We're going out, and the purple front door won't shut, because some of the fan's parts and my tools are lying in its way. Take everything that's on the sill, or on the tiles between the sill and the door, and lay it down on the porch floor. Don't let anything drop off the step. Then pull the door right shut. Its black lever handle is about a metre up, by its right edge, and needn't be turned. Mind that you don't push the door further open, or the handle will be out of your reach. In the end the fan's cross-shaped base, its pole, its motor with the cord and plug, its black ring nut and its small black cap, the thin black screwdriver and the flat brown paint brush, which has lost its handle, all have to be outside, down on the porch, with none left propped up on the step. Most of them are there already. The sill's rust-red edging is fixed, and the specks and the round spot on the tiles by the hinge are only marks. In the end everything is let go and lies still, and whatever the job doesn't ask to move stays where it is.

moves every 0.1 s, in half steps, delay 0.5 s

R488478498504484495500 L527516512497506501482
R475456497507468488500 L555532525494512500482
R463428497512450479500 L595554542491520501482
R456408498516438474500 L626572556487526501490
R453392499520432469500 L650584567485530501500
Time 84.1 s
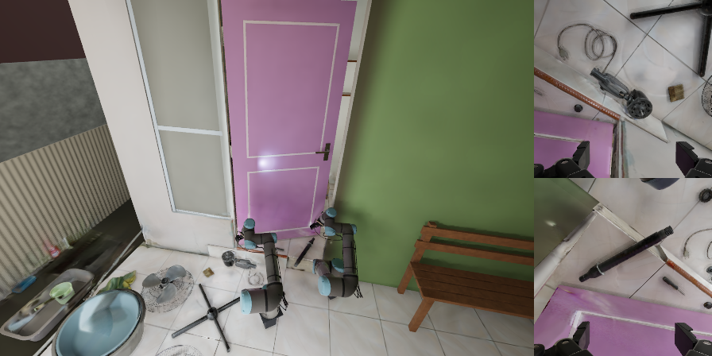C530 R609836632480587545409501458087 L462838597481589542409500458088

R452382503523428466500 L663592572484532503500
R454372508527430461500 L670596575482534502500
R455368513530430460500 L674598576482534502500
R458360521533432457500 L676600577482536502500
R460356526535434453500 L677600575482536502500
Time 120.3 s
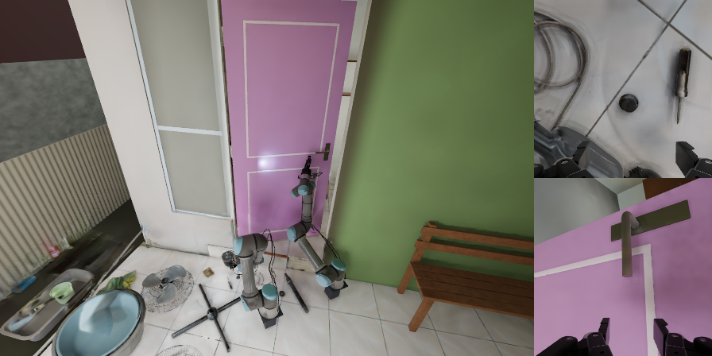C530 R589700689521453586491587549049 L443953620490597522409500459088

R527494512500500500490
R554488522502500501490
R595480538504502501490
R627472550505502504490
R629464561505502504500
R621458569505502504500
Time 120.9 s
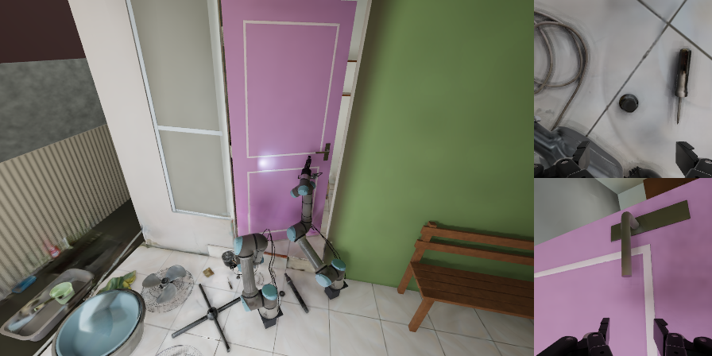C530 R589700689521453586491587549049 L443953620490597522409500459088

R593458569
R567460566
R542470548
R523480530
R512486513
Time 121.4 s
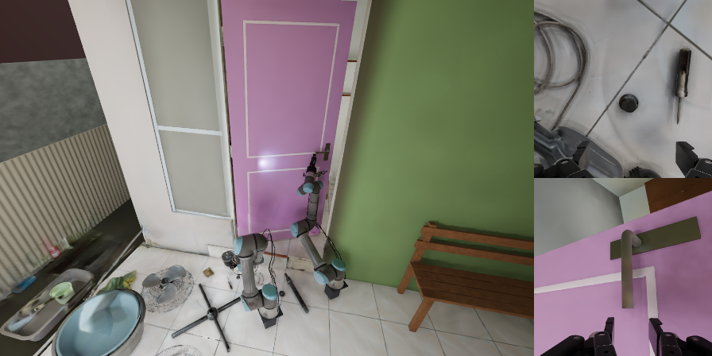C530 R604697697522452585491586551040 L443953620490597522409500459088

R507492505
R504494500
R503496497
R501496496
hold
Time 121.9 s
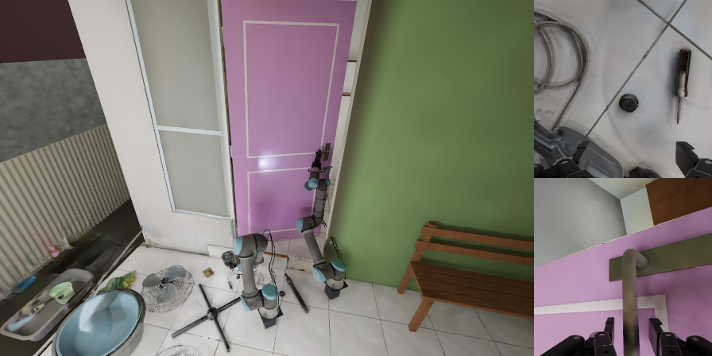C530 R612693705523452584490585551040 L443953620490597522409500459088

hold
hold
hold
hold
hold
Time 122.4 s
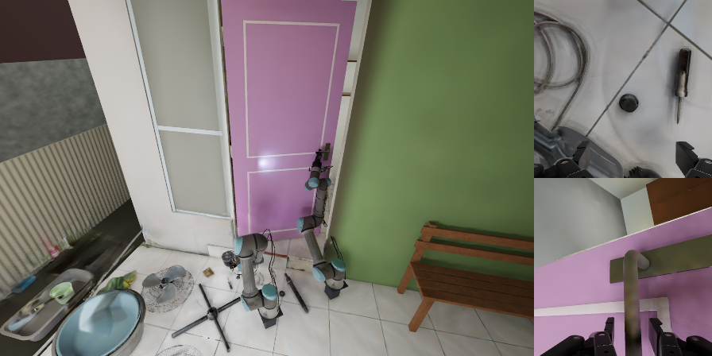C530 R613692705523451584490585552040 L443953620490597522409500459088

R499502502500500500481
R499504502500500500481
R499504502500500500481
R499504502
R500504500500502500489
R500506496
R500506487500504500500
R503506482498506499500
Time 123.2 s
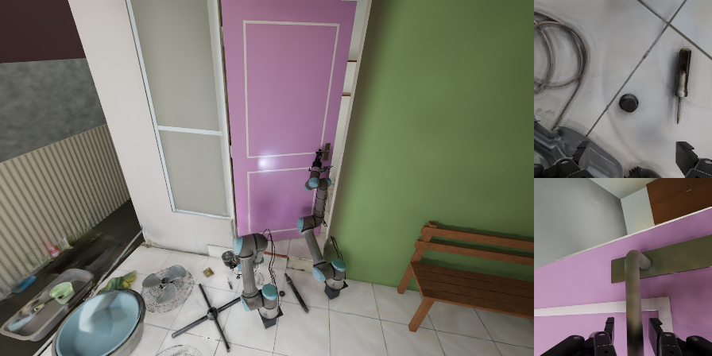C530 R613692705523451584490585552035 L443953620490597522409500459088

R502504471497508501500
R504504461497510501500
R504502450497512501500
R506500438499512502500
R507498424499514502500
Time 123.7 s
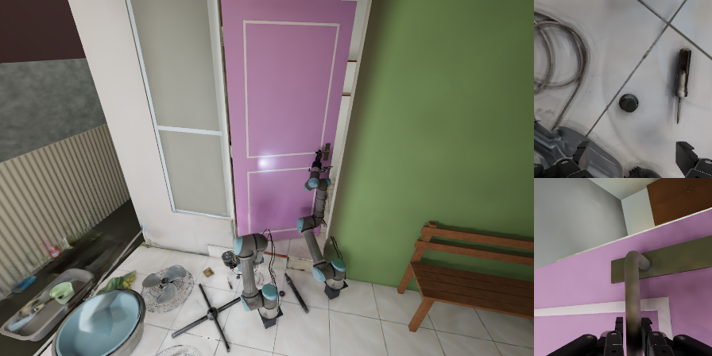C530 R613692704524451584490585552021 L443953620490597522409500459088

R507498413499514502500
R507498402500514500500
R505498395498512499500
R503498390499512497500
R501498389499510497500
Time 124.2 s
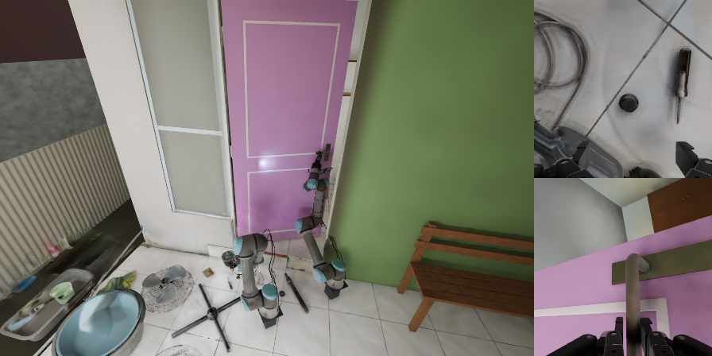C530 R613693698529453583493586551021 L443953620490597522409500459088

R499498389498508495500
R497498388498506495500
R493498388498504493500
R491498388499502491500
R489498389497500490500
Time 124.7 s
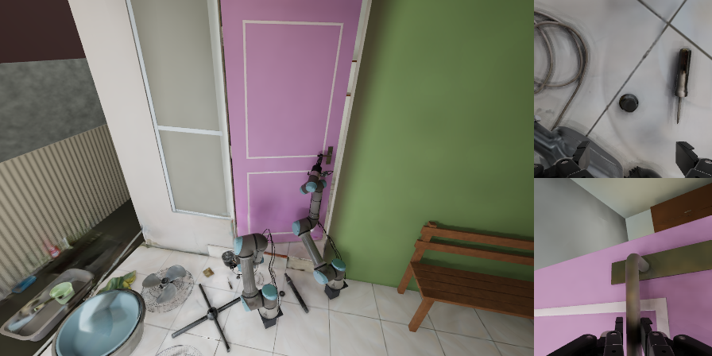C530 R613693684534453582497586550021 L443953620490597522409500459088

R488498391498496489500
R485498392496494488500
R483498393497492486500
R481498397497490486500
R480498400497488486500
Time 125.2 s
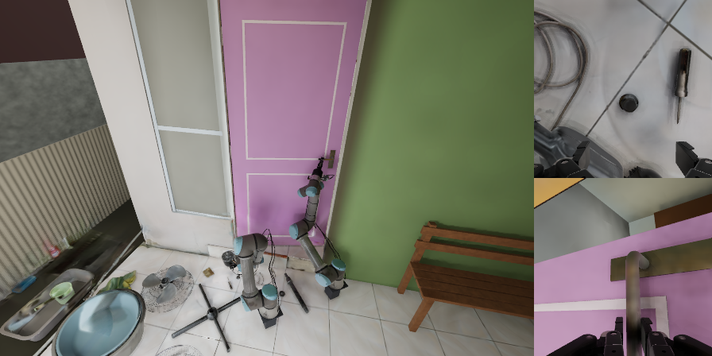C530 R612693667535453581502587549021 L443953620490597522409500459088

R479500409497488486500
R481500416497486486500
R481500425497486486500
R481500431496486488500
R484500441498488489500
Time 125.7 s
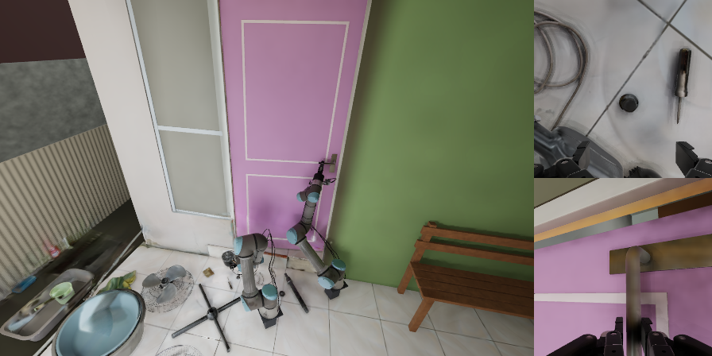C530 R609693652529453583506588548021 L443953620490597522409500459088

R486500448497490490500
R487500455499492491500
R489500462498492493500
R492500471500496496500
R495500479
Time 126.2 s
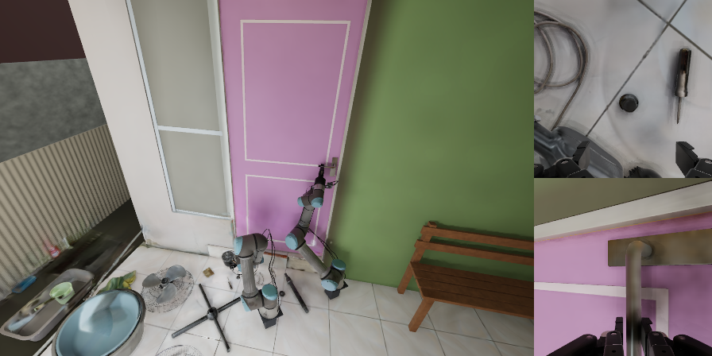C530 R606693640519453586509588546021 L443953620490597522409500459088

R497500486
R498500493
R500500496
hold
hold
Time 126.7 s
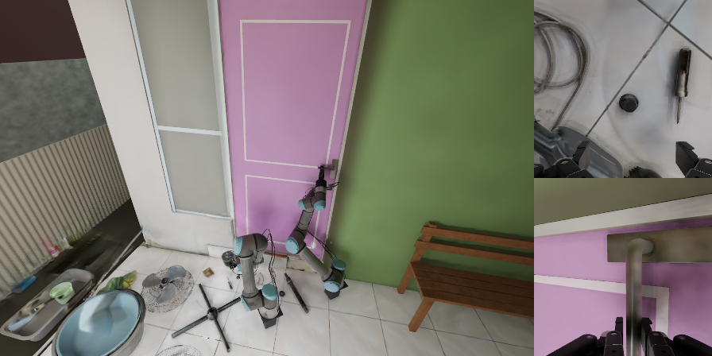C530 R604693634514453587510588546021 L443953620490597522409500459088

hold
hold
hold
R499498497
R498498493
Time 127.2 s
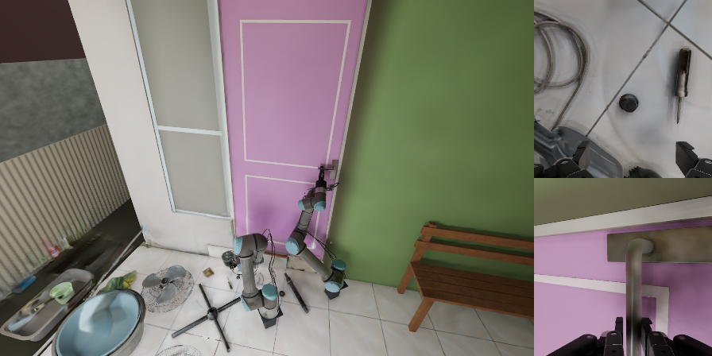C530 R604693633514453587510588546021 L443953620490597522409500459088

R498498493
R498498493
R500498496
hold
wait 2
R500500500500500500529
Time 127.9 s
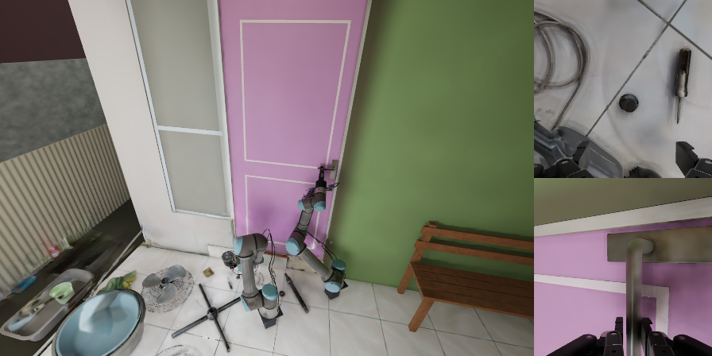C530 R604693632514453587510588546021 L443953620490597522409500459088

R500500500500500500529
R493508489501496498529
R489514479500494496529
R479524464498488493520
R466532453497484490507
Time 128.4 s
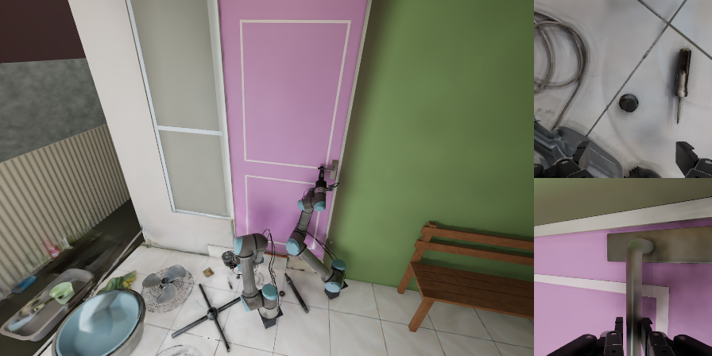C530 R604693632514453587510588546021 L443953620490597522409500459088

R461536449496482488500
R460538447496480488500
R470532461497486490500
R478524474497490492500
R486516486497494497500
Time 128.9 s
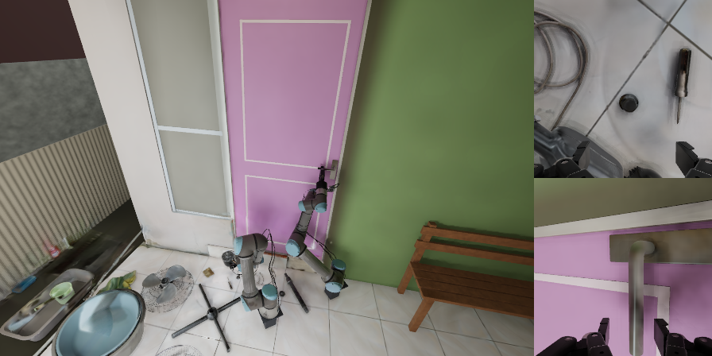C530 R603694629510452587510588547050 L443953620490597522409500459088

R489512494
R492508499
R493506502
R495506502
R497504503
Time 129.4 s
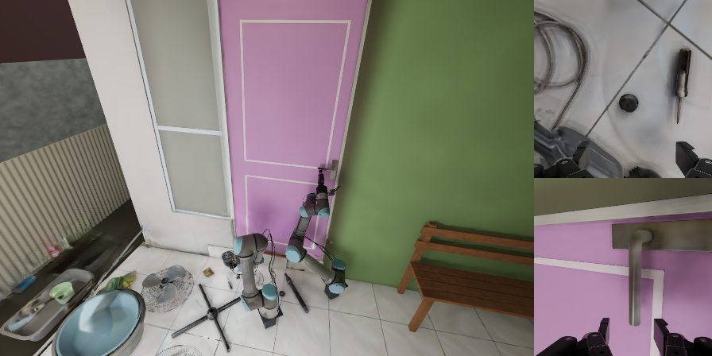C530 R599698622501453588510588547050 L443953620490597522409500459088

R497502503
hold
hold
hold
hold
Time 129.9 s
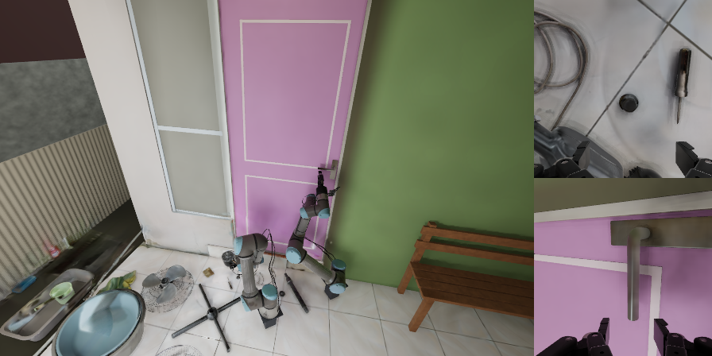C530 R598699622500453589510588546050 L443953620490597522409500459088

hold
hold
hold
hold
hold
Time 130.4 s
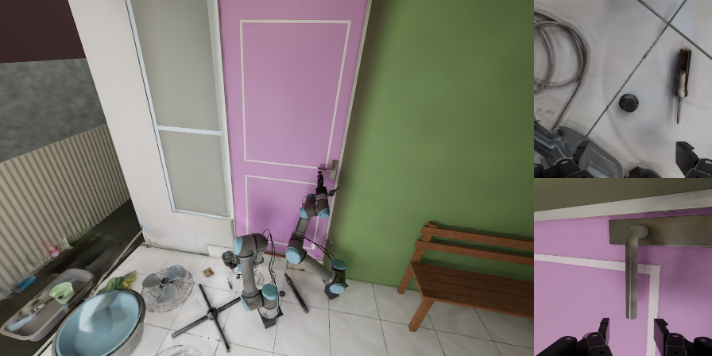C530 R598699622500454589510588546050 L443953620490597522409500459088

hold
hold
hold
hold
hold
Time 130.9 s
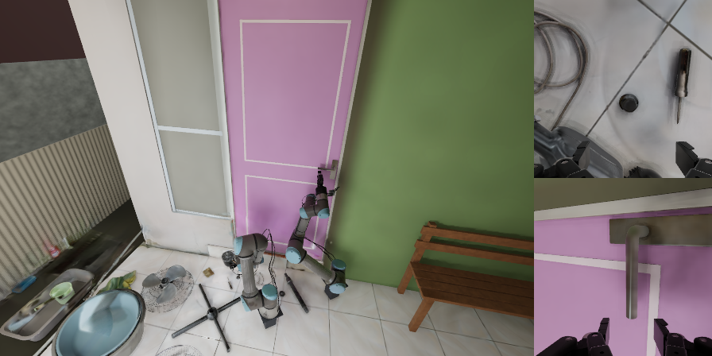C530 R598699622500454589510588546050 L443953620490597522409500459088

hold
hold
hold
hold
hold
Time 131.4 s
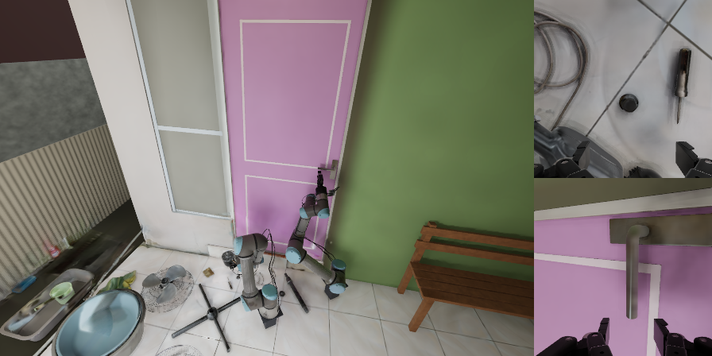C530 R598699622500454589510588546050 L443953620490597522409500459088

done
